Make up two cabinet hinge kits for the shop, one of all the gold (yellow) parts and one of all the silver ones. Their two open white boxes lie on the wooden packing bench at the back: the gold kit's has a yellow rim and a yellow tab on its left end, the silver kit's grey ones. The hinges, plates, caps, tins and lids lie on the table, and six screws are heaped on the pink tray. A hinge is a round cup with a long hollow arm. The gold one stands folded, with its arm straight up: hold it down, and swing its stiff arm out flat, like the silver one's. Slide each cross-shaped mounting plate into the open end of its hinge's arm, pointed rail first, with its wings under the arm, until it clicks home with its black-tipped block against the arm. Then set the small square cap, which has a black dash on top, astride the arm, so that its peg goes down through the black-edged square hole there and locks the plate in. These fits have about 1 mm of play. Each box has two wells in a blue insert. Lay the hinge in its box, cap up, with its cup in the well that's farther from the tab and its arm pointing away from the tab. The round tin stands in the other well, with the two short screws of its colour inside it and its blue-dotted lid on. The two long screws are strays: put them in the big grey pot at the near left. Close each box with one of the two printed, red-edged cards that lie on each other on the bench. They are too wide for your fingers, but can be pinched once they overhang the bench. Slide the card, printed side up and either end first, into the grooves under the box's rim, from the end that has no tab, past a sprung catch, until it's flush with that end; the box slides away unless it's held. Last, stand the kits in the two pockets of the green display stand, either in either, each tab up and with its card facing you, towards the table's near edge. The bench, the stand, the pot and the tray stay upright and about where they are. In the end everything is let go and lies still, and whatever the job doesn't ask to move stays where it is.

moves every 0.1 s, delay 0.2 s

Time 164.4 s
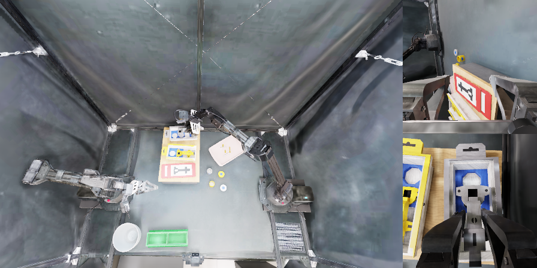C563 R482735376439579495494502600018 L450734290581559499559419499062

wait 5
R501506501
R501510501500500499490
R501513500
R502515499499500497490
R502516499499500497490
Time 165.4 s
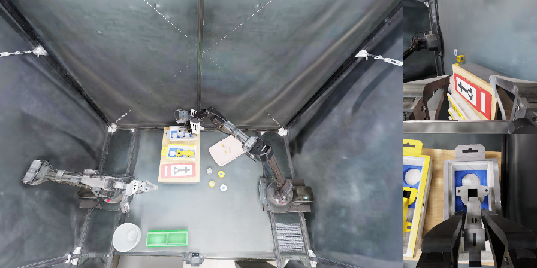C563 R482735376438578495493501600018 L450734290581559499559419499062

R503517500498500497490
R503520500498499497490
R503520500498499497490
R502520500498500497490
